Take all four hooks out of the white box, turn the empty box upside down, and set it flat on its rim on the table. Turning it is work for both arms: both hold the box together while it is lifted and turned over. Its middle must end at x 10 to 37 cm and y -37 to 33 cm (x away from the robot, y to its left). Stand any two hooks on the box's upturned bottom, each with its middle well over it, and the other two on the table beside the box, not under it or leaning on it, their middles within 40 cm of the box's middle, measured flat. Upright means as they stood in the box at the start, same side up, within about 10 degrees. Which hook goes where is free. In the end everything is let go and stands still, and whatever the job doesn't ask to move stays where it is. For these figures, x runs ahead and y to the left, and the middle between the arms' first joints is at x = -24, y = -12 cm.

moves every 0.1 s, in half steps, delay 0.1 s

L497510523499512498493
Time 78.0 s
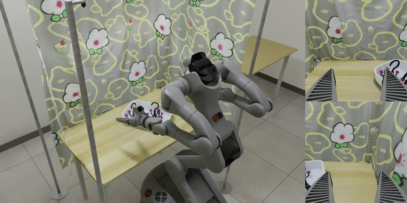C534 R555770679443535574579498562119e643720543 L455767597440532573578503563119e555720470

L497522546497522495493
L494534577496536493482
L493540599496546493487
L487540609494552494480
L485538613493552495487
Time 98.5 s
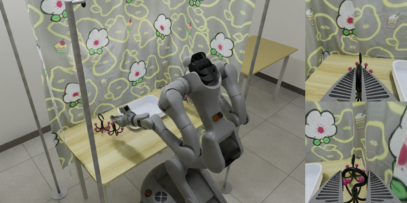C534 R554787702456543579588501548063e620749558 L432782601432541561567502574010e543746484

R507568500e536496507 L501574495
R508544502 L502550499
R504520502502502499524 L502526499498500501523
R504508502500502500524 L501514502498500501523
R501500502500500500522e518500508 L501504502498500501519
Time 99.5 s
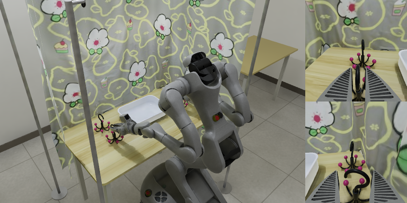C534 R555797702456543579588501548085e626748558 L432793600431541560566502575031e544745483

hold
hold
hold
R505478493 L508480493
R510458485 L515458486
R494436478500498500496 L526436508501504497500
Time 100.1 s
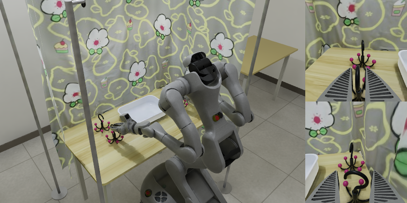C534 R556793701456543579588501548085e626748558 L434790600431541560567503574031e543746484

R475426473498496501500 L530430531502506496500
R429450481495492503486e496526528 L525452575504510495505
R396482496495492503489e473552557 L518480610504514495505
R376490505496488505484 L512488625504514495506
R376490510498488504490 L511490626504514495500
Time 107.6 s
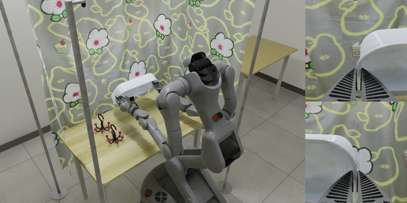C534 R500770709435476572575499566010e612765588 L436769655440507580580507559010e518763507

R497478499522500517509 L499502498486498492490
R497478499515498514500 L500496500490498494491
R509508483502498503500 L513518486504500502491
R521538469492500493500 L524540470515500510491
R535578452482500485500 L539572452520502514504
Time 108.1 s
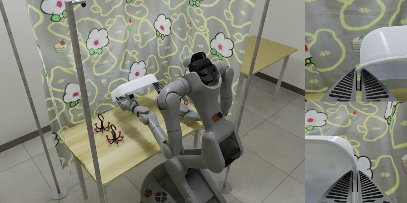C534 R502772707437466570575499566011e607766592 L438772653440509580580507560009e519762506

R524558465488500488500 L530552464512502509500
R526566462486500487500 L534556459513502511500
R517542474491500492500 L523534473510500510500
R526558464486500487500 L532552463507500508507
R534570455484500484500 L540556454510500510500
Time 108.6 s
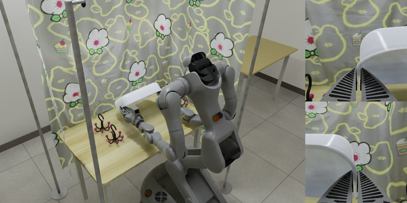C534 R509786698435480573575499566011e616763582 L445785644440495580580507560009e523760500

R542580448481502479500 L544568449501500502509
R539570452482502481500 L537560456491498496500
R531558461485504483500 L531548466488498495490
R526556469486504485500 L527548471487498494491
R522528474491504492540 L516530484493498495491e523492491
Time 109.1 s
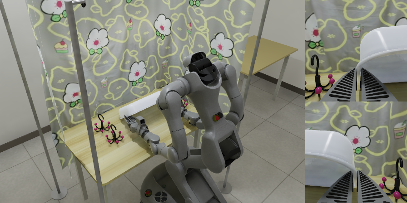C534 R517801688435500576576497565010e624757571 L453799634439500580579509560009e526758497

R522502474494502497540 L508512493e515498498
R531480461491504501524
R542472448488506500505
R539478452488506500500
R533486462491504501500
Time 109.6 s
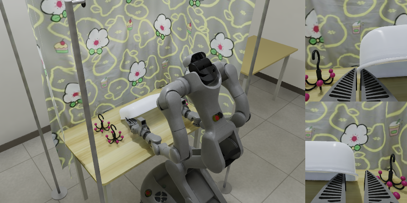C534 R525797679438506578578501562049e630750562 L454801634439501579579508561009e529757496

R518496480 L509502488498500497540
R508502493 L519502477497498495540
R505510497497500499500 L535502457497496490532
R509520492496500498500 L547504442495494487508
R514536485494500494500 L549504441495494487500
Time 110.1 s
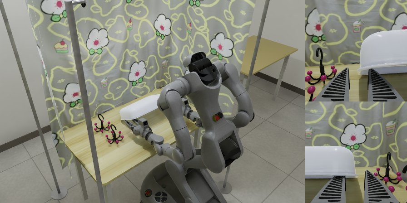C534 R528798676438509578579503562049e633745557 L460801627438507578578506562049e534753490

R517548481492500493500 L545504446496494486500
R518554480482500485500 L532526460486496480500
R518558480474502478500 L522548471474498476500
R518554480469502474500 L520552479469500474500
R516552479465500472500 L518550480467500471500
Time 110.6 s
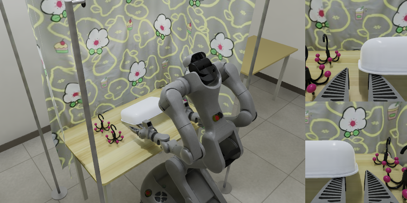C534 R532811671442530575579501561049e634742554 L467809618439529573577503563049e542745483

R517546478466500473500 L518542480470500471500
R516540477467500475500 L518536480471500473500
R520530470474500478500 L520528475475500477500
R521518469479500484500 L523514473481500483500
R528508465487500489500 L529506467487500489500
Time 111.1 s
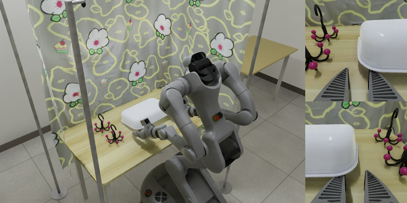C534 R537820664451559564580500561049e634738551 L472818611448558563578503563049e546742481

R534504459491500492500 L536502463491500492500
R536502458492500493500 L535500461494498494500
R535502461494500494500 L532500463495498496500
R524502470 L523498473
R517500481 L514496485
